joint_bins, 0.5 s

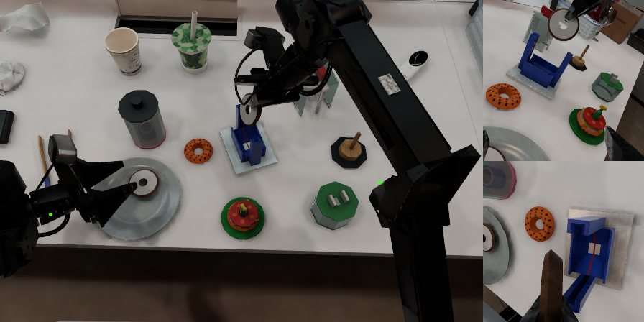R joints 24 134 141 -82 -25 8, 431 -41 168, 3 47 -88, 33 -84 -44, 13. L joints 9 77 20 36 67 -7, 293 193 135, 50 -85 -16, -72 -51 47, 82. Camera 8 -6 737, 47 -1 -88, 1 -100 2

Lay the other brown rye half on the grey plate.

146 115 103 152 108 150 23 112 161 116 202 113 135 237
